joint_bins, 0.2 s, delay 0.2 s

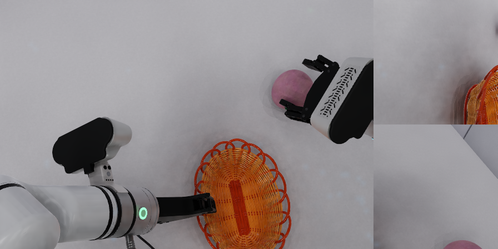R joints 43 90 -155 -59 -48 -6 87, 475 -111 72, 54 48 -69, 84 -40 38, 61. L joints -6 -116 123 90 140 50 -226, 284 4 41, 28 -56 -78, 15 -78 61, 7. Camera 105 10 781, 38 5 -93, 12 -99 0

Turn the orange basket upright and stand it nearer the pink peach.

127 130 131 130 127 126 126 158 126 130 131 128 130 125 124 76
